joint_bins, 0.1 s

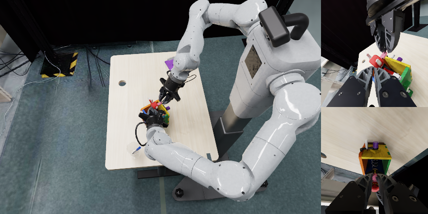R joints -42 -38 16 -126 -70 -41 60, 381 -70 195, 43 22 -87, -47 88 -1, 13. L joints 26 -49 5 -79 -25 -28 -31, 431 -33 191, 3 -91 -42, -83 21 -52, 0. Camera 428 470 1071, -4 -50 -86, -100 9 0

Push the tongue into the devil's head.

132 128 124 129 129 130 127 0 128 128 128 127 128 129 129 0
